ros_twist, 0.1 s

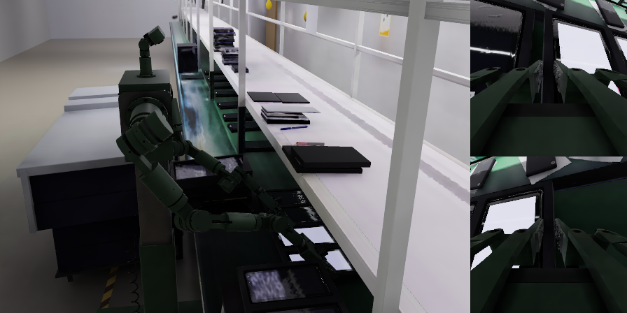R 664 -318 62, 66 15 -73, 0 -98 -21, 20. L 604 89 63, 67 -15 -72, 0 -98 21, 20. Camera 78 -1768 1087, 13 93 -34, 99 -14 0

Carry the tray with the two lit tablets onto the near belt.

right_twist: {linear: {x: 0.061, y: -0.006, z: -0.047}, angular: {x: 0.00, y: 0.00, z: 0.00}}
right_gripper: {position: 0.000}
left_twist: {linear: {x: 0.069, y: -0.008, z: -0.050}, angular: {x: 0.00, y: 0.00, z: 0.00}}
left_gripper: {position: 0.000}
